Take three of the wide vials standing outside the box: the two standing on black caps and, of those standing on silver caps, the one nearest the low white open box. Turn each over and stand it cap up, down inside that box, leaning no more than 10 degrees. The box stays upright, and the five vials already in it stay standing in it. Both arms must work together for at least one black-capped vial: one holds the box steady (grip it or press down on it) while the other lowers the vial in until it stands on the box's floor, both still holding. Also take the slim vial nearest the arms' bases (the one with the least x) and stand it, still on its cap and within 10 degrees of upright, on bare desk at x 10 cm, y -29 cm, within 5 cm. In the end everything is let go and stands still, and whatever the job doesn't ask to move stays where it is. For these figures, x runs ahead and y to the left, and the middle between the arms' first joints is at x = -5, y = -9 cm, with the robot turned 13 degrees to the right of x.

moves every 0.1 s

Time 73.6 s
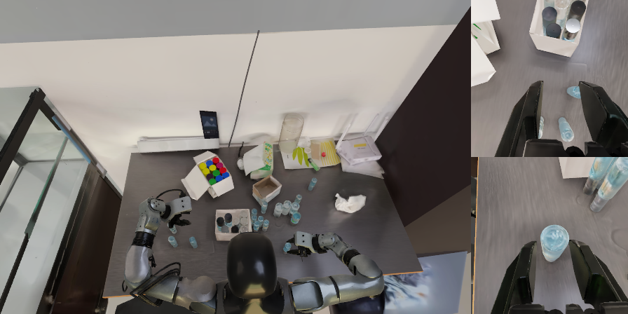C555 R549757321424565507509500600040e592696283 L457725340558581509520497402035e433688286

R501500500500500500524
R499498501501500500506e501502496
R499498501
R499498501
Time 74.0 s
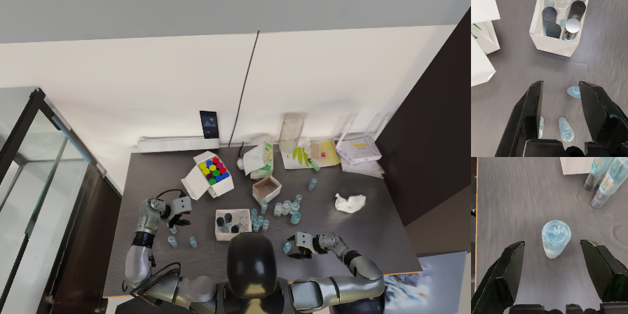C555 R550757321425566507510500600055e592697283 L457725340558581509520497402035e433688286

R498497502
R501493499
R504486498
R508479499
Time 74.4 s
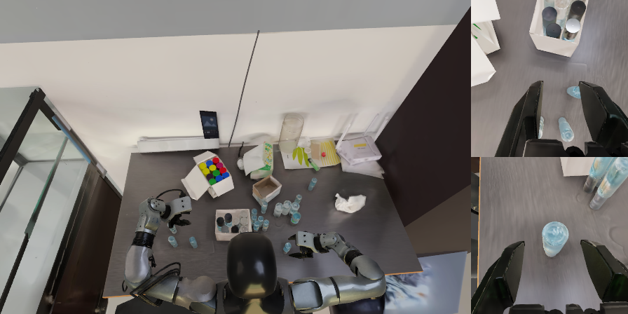C555 R551754321426567507508499600055e592694282 L457725340558581509520497402035e433688286

R508474500
R507472500
R505471500
R502472500
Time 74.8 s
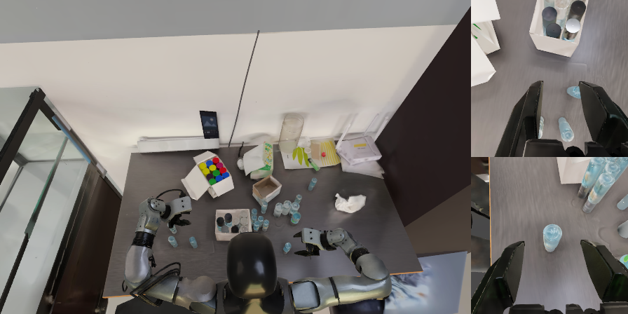C555 R554745321426567507508499600055e592686281 L457725340558581509520497402035e433688286

R500473501
R499473501
R498474501
R498483501
